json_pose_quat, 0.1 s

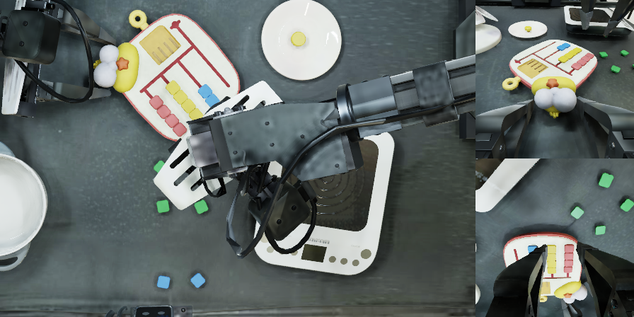R -95 -60 62, 1 3 -100, -67 74 2, 31. L -9 59 17, -14 -87 -47, -99 14 5, 52. Camera -114 -1 884, 0 -11 -99, 0 -99 11
{"right": {"position": [-0.095, -0.060, 0.062], "rotation": [0.010, -0.357, 0.934, 0.014], "gripper": 0.031}, "left": {"position": [-0.009, 0.059, 0.017], "rotation": [0.399, 0.573, -0.639, 0.322], "gripper": 0.052}}

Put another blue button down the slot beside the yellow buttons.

{"right": {"position": [-0.137, -0.058, 0.063], "rotation": [0.009, -0.358, 0.934, 0.011]}, "left": {"gripper": 0.014}}
